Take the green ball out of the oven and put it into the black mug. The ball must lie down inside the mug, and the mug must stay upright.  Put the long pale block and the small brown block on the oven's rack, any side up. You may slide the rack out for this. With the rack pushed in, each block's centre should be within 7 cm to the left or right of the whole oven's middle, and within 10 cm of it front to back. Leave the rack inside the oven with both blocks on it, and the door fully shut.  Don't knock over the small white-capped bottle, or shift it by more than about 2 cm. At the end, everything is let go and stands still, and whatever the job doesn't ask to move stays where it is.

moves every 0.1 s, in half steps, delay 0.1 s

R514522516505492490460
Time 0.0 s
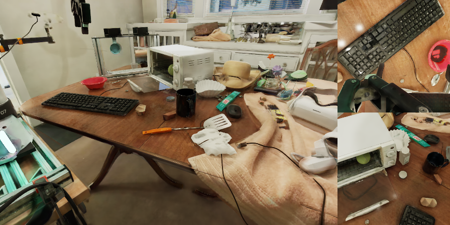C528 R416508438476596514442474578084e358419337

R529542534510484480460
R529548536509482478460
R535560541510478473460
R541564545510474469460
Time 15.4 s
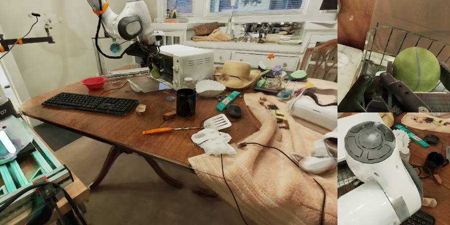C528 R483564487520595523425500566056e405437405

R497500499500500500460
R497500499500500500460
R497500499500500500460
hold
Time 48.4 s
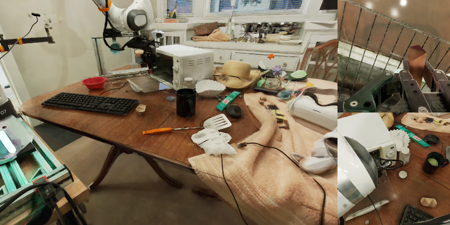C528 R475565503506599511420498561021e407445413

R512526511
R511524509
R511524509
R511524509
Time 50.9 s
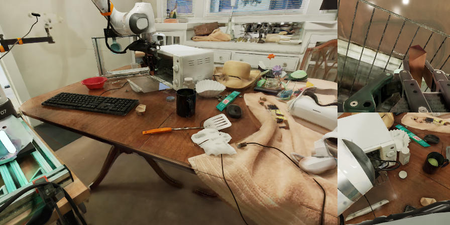C528 R477568505508599510422500562021e408448415

R496502495498498501522
R496502495499500503514
R496500495501500502506
hold
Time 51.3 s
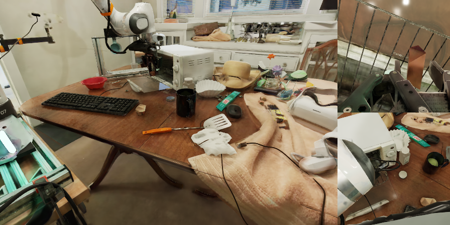C528 R477568505507599509421500562043e408448415

hold
hold
hold
hold
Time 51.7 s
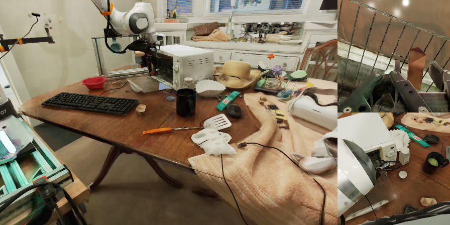C528 R477568504507599509422500562043e408448414

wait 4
R501502504
R501502504
R501502504
hold
hold
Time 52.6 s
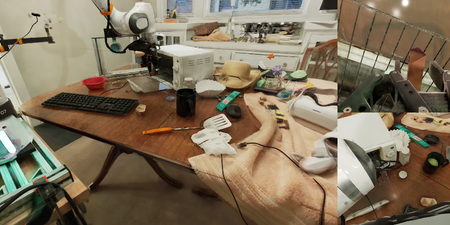C528 R477568504507599509421500562043e408448414

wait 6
R498460494
R494420489
R492410477500496500524
R486412460498494501523
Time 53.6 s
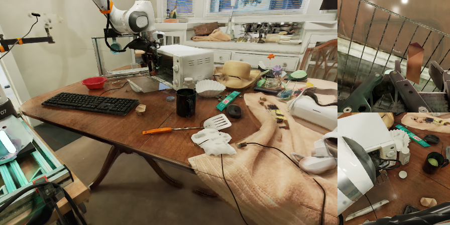C528 R477564505508599511421499562044e408446413

R483438426496488501521
R481464401496482501512
R480486382496480501500
R480496380500478500500
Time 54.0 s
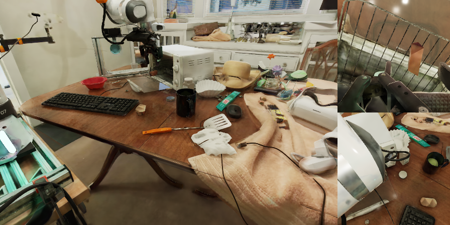C528 R477555496507599512417499555066e406438406

R479498383502478499500
R476496413502484499500
R475494416502482499500
R475492416504480499500
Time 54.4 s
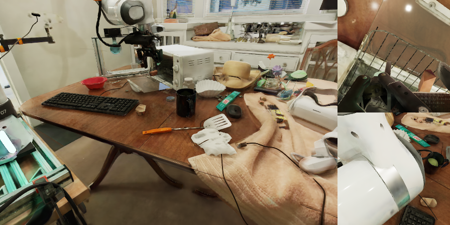C528 R476557482506599513412500547066e404432398

R478494406504478499500
R484492423504484499500
R485490419504484499500
R482490417504482499500
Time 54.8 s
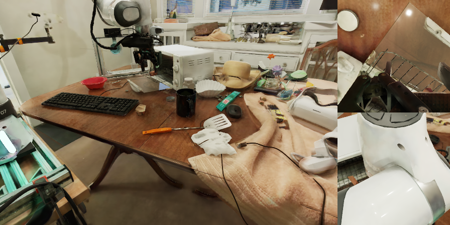C528 R475558472505599515408499539066e403428392

R481492407504480501500
R485492427504484499500
R486490422504484499500
R485492420504482499500
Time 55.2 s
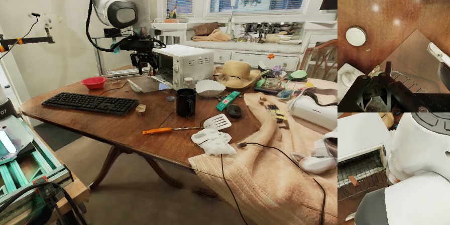C528 R474559460504599516405499531066e401425387

R484494410506478498500
R486492429504484499500
R487490426504484499500
R486490422504482499500
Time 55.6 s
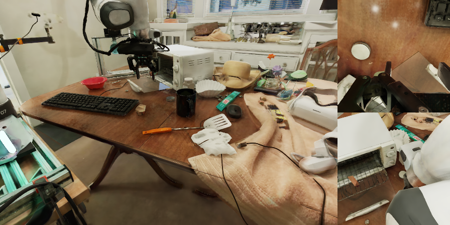C528 R473560447502598518402498521066e399422381

R485492414506478498500
R489490432505484496500
R490490427505484496500
R489490425505482496500
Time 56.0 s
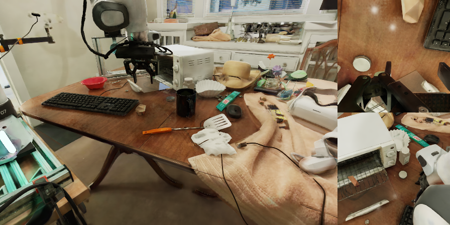C528 R471560435501598520401498512066e397420376

R489492419506480498500
R493490430504484499500
R494490439504486499500
R493488449504488499500
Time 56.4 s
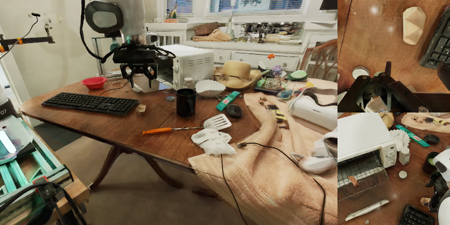C528 R471561424500598522400499503066e395419372

R491488456504488499500
R493488460503490501500
R493488467503492501500
R493488473503494501500
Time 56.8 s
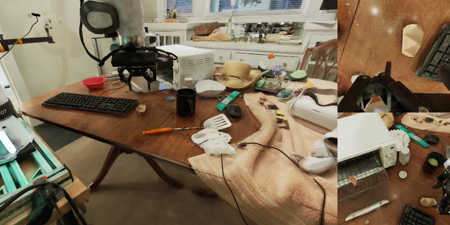C528 R470562418500598522400501497066e394418370

R492488477503494503500
R493486481505494502500
R495486480505494502500
R495486480503496503500
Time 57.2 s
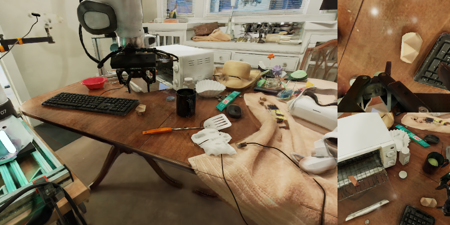C528 R470562415500597522400501494066e393418369

R495486487
R494486494
R495484498
R495484498
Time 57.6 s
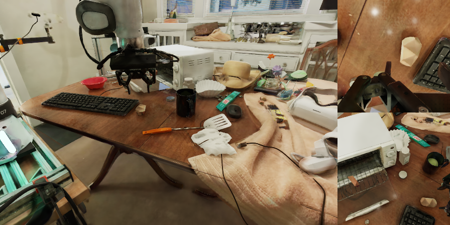C528 R470562413500597522400501494066e393418368

R496484499
R495486498
R497486499
R499490498
R500494500
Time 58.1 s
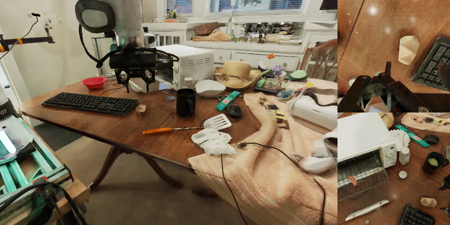C528 R469561413498597524400500494066e392417368

hold
hold
R500504500
R500504500
R500504500
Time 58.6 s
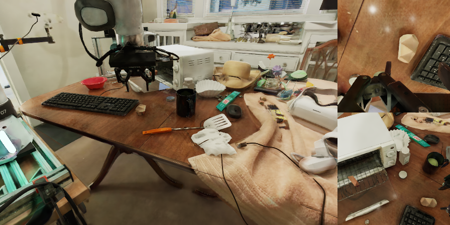C528 R469560413498597524400500493066e391417367

R500504500
R500504500
R500504500
R500504500
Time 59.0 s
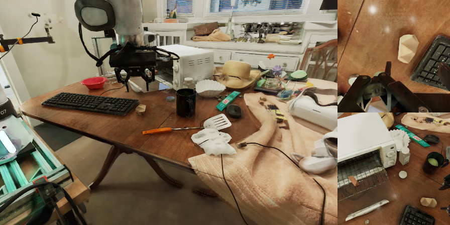C528 R469560413498597524400500493066e391417367

R500504500
R503504501
R503504501
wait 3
R503500503
R505498502
R505498502
R504528511501504497491
R500556519501506497491
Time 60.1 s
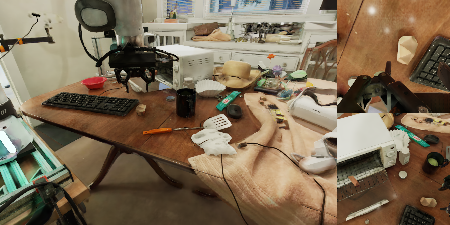C528 R469561413498597523400499493064e393418368

R500570523502508499493
R498584524
R502582523500502500500
R507566519
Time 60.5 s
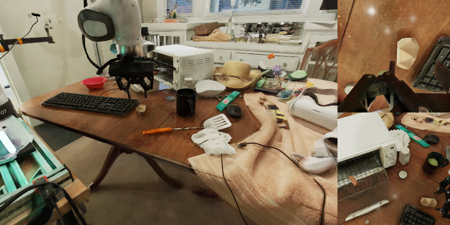C528 R467569415498597523400499498057e397420373

R508556518
R510546518
R510540516
R508528512
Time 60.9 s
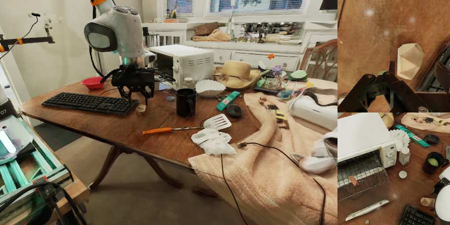C528 R467578417498597523400498498057e405424379

R508524510
R507522508
R507520508
R504522507
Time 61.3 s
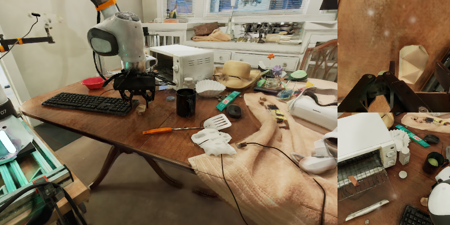C528 R468581419498597522400498498057e407425382

R506522506
R506522504
R507516502
R506510500
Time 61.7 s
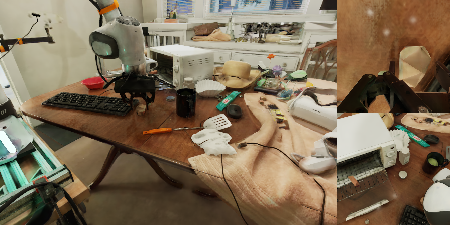C528 R467584420498597522400498498057e409427383

R506506500
R506502500
R506500500
R506500500
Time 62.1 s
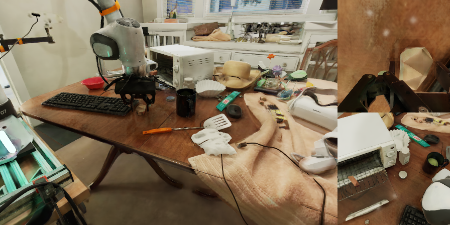C528 R468585420498597522400498498057e410428384

R504500499
hold
hold
hold
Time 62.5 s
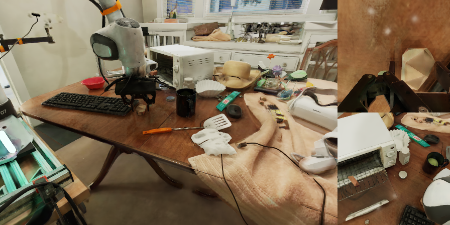C528 R468585419499597524400499498057e411428383

hold
hold
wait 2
R500500500500502500460
R500500500500502500460
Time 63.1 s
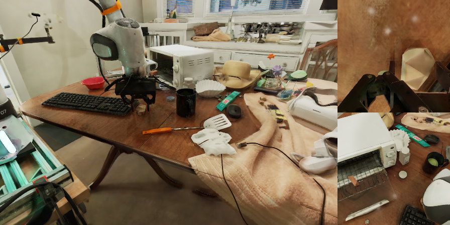C528 R468585420499597524400500497055e411428383

R500500500500502500460
R500500500500500500460
R500500500500500500461
R500500500500500500461
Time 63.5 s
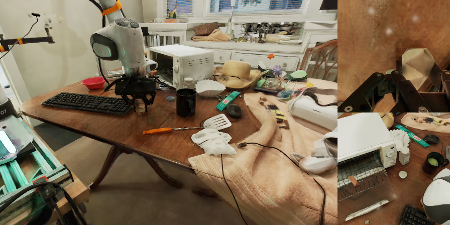C528 R468585420499597524400500498039e411428383

R500500500500500500461
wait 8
R501456489
R500412477
R501380478500502500490
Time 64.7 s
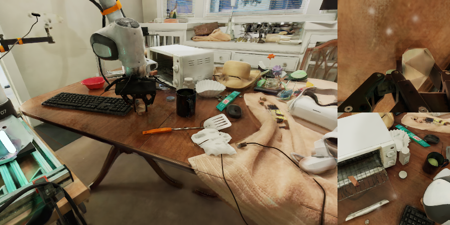C528 R470583419500597523400501497039e408426381

R488358485501506502490
R477372506503510503490
R470398523501514504490
R472432548500518506490
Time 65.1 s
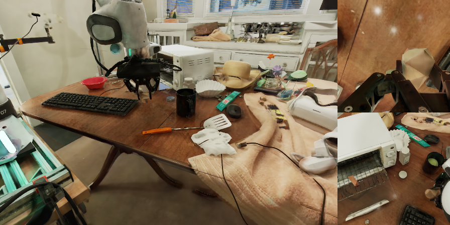C528 R474568419503597524400503500039e401421375

R480460564498522507490
R486478570498522507490
R498484581498524505490
R508488586498524505490
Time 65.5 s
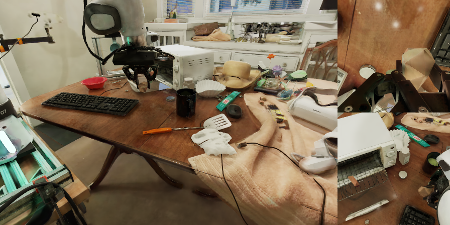C528 R473560430504597525401501512039e396419374

R517494592495526504490
R516500566494520502490
R517502568494520502490
R520502571496522501490
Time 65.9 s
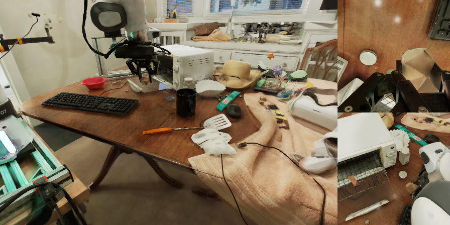C528 R474559442505597525402500522039e398421378

R524500583496526501490
R518500566496520499490
R520500569496520499490
R521500573496522499490
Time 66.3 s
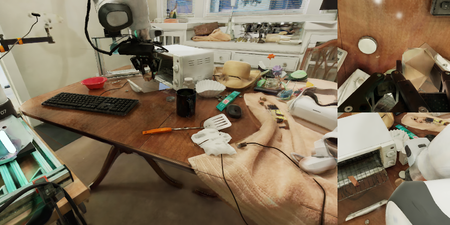C528 R477558453507597524405499532039e400423383

R526498582496526499490
R522500562496520499490
R522502564494520500490
R525500567494522500490
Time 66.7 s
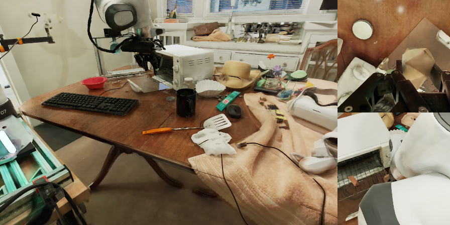C528 R479557465510596524409499541039e402426389

R527498579494526500490
R519498561494520502490
R520500563492520503490
R523500566492522503490
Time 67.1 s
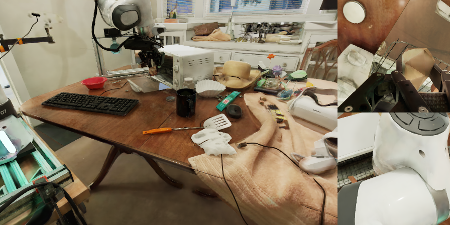C528 R482556476513596524414499550039e404430395

R524500570492524503490
R522508562492520501490
R519518550490516501490
R517534530490512501490
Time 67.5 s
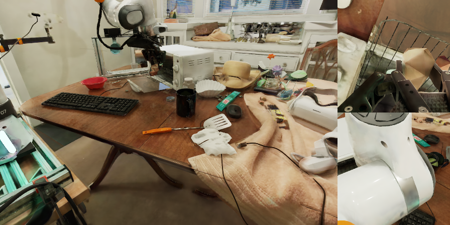C528 R484556487514596523419498558039e405434401

R516540516490510501490
R515540506491508499490
R511534501491506499490
R508526499493504498490
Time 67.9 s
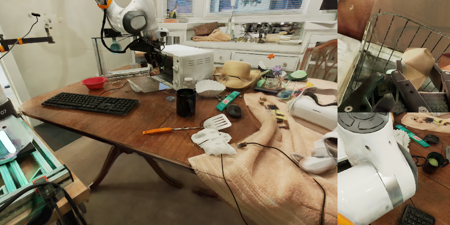C528 R485563490513597521420498560039e407438405

R508520499495504498490
R508516499495502498490
R508516499495502498490
R506518500
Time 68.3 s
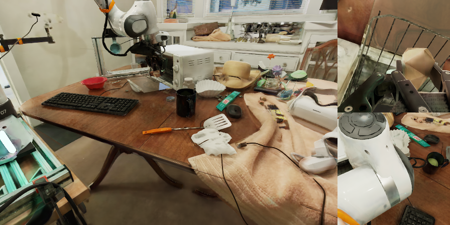C528 R485565490513597520420498560039e408440407

R506514500
R506510500
R506504500
R504500501
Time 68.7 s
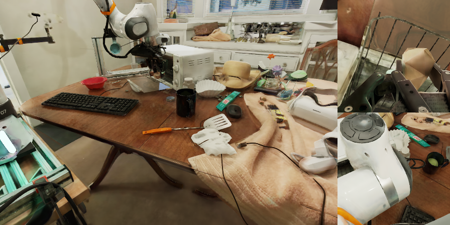C528 R486568490513597520420498560039e409441408

R504498499
R503498497
R503498497
hold
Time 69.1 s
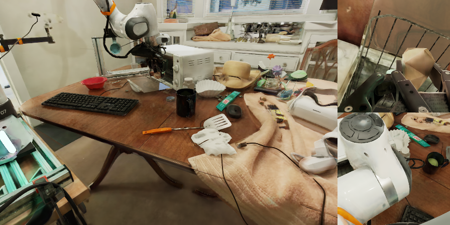C528 R486568490514597520421499561039e409441408

hold
R501500497499502498522
R499500498500502500522
R499500498500500500522
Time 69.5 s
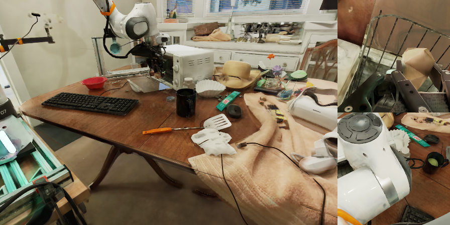C528 R486568490515597519421500562042e409441408

R499500498500500500515
R499500498500500500507
hold
hold
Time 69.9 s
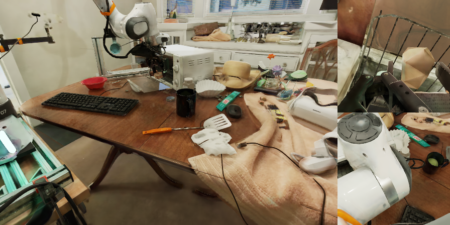C528 R487567490515597519421500562061e408441407

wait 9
R491468493
R483434487
R474428486
R461432484
R432456486499498503500
R409478489
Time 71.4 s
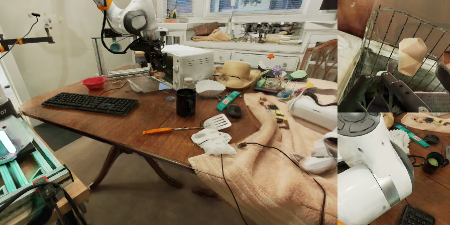C528 R485560491516597520421500561061e405438406

R416492491499498503500
R411498495502498499500
R412500496
R414502496
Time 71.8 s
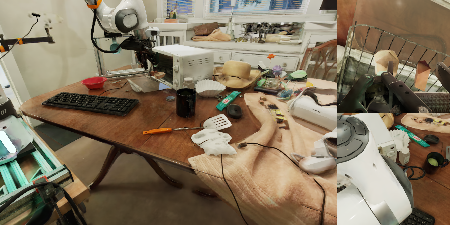C528 R472561492515597520420500560061e400434404

R427510496503498497460
R441516495503498497460
R465540491503500497460
R482562489502500499460
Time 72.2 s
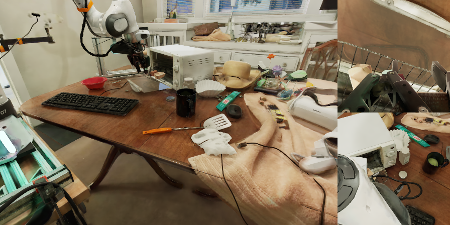C528 R461565493516596521419500559040e397434405

R493554492502500499461
R504548501502502499470
R511538507503502501479
R520524516504502501488
